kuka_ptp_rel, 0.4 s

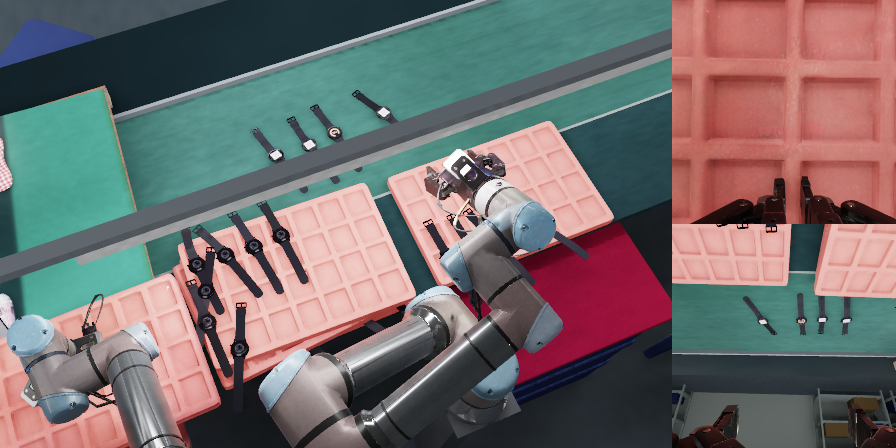R joints 13 -149 128 -86 -35 -68, 375 -359 425, 84 2 -55, -2 100 0, 87. L joints 99 -101 133 -122 -90 -82, 327 491 126, 0 0 -100, -100 -3 0, 15. Camera -228 129 1622, 42 -17 -89, -38 -93 0

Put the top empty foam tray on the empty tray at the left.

L: PTP_REL {A1 6.36, A2 7.80, A3 1.89, A4 -9.45, A5 0.16, A6 6.88}
L: GRIP(0.3)
